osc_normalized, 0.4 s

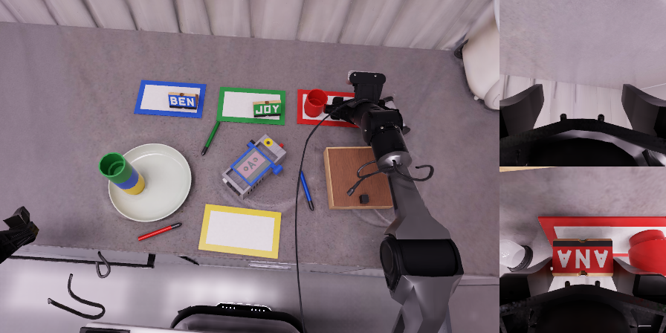R 602 -268 51, 66 -2 -75, 2 100 0, 72. L 232 424 191, 67 36 -64, -47 88 0, 85. Camera 152 -26 762, 35 1 -94, 5 -100 1

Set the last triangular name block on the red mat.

[0.000, 0.007, 0.001, 0.000, 0.000, 0.000, 0.27, 0.000, 0.000, 0.000, 0.000, 0.000, 0.000, -1.00]
